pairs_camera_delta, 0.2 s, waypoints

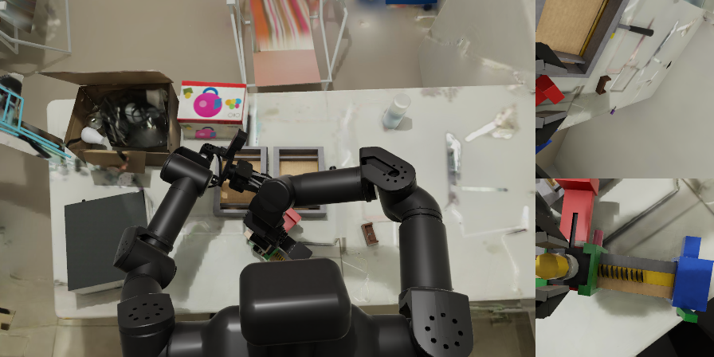R -3 178 1201, 1 33 94, -60 75 -26, 42. L 13 30 1215, 91 38 16, -7 54 -84, 40. Camera 1308, -1 -33 -94

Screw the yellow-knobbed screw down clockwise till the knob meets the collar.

R: position x=-2 y=-4 z=+0 rotation rx=+0.0 ry=-5.1 rz=-15.7 grip=+1 | L: position x=+0 y=+0 z=+0 rotation rx=+0.0 ry=+0.0 rz=+0.1 grip=+1
